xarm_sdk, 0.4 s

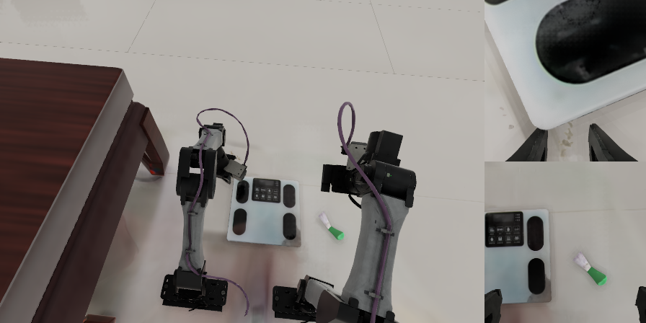R 273 -215 318, 48 1 -88, -2 -100 -1, 90. L 413 110 16, -15 -34 -93, -92 38 1, 28. Camera -85 36 931, 54 3 -84, 9 -100 2
right.set_servo_cartesian([272.9, -214.8, 318.1, -179.0, -28.7, -1.3])
right.set_gripper_position(850)
left.set_servo_cartesian([412.7, 110.4, 15.8, 179.3, -21.9, -112.3])
left.set_gripper_position(265)

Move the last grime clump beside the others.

right.set_servo_cartesian([272.9, -214.6, 318.2, -179.0, -28.7, -1.3])
left.set_servo_cartesian([408.4, 112.4, 2.2, 177.5, -21.6, -111.1])
left.set_gripper_position(47)
